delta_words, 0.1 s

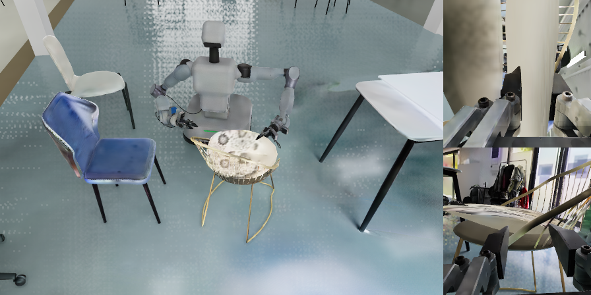R -159 1179 1615, 74 -17 -66, -68 -17 -72, 41. L 242 1207 1521, -69 -2 -73, 1 -100 1, 17. Camera 1707, 1 64 77, 100 -2 0

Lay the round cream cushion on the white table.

R right 0 tipaway 0 close 1 L right 6 up 29 away 5 tipnear 2 tipleft 2 close 17
